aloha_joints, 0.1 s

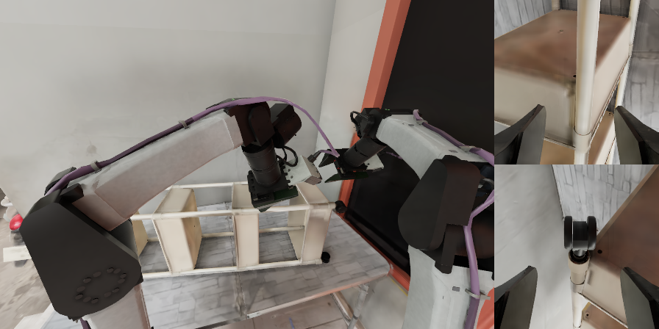R joints -9 108 120 -68 -16 74, 453 -226 297, 57 19 -80, -80 -13 -59, 61. L joints -47 97 115 -80 -8 40, 276 4 304, 42 -25 -87, -91 -15 -39, 49. Camera -83 10 557, 92 8 -39, 7 -100 -3
[-0.814, 1.685, 2.003, -1.395, -0.132, 0.693, 0.57, -0.165, 1.887, 2.091, -1.195, -0.285, 1.297, 0.70]

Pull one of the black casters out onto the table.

[-0.818, 1.688, 2.022, -1.391, -0.116, 0.719, 0.58, -0.159, 1.897, 2.080, -1.180, -0.305, 1.329, 0.69]
